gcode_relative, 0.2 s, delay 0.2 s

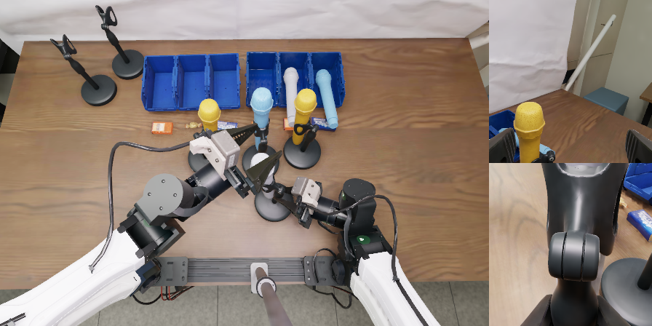R 183 -86 127, 40 86 -33, 91 -42 0, 24. L 233 -34 351, 59 -80 10, -80 -57 18, 66. Camera 57 -4 791, 30 1 -95, 0 -100 -1

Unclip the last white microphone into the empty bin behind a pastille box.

T1 G91 G1 X0.7 Y0.3 Z14.7 A0.1 B-0.3 C0.0 S0.0
T2 G91 G1 X-3.7 Y2.1 Z2.1 A-0.6 B-0.6 C-0.4 S65.8
